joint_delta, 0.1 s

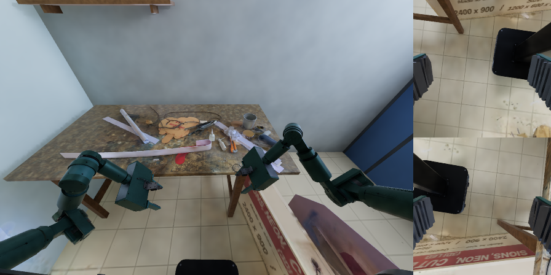R joints -57 69 71 -108 58 110 -42, 395 -155 205, -3 43 -90, 99 15 4, 80. L joints 52 77 -58 -124 -51 116 1, 325 209 205, 7 -41 -91, -99 -15 0, 80. Torso joints 213. Base. Camera 55 1 775, 75 1 -66, 1 -100 0

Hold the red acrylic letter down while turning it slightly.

B510504500
